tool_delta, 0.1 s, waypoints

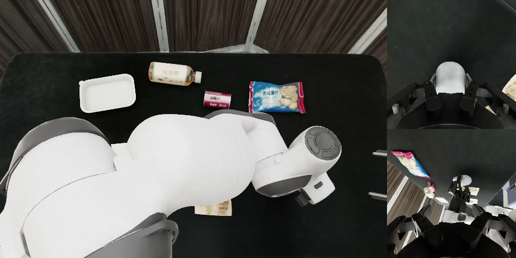R 423 623 134, -76 57 30, -17 26 -95, 85. L 264 798 146, 7 100 -4, -84 4 -54, 56. Camera 857, 0 93 37, 100 0 0

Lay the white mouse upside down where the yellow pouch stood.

R490495523499501500500 L474509462518533495460
